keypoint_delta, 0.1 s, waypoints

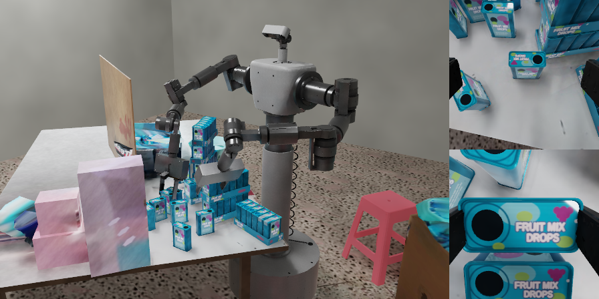R -259 828 1676, -15 97 -21, -81 1 59, 70. L -56 681 1427, -28 76 58, 91 1 42, 94. Camera 922, 0 34 94, 100 0 0

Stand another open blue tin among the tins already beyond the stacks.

R504501497489500508509499495 L499500500505501502497501498
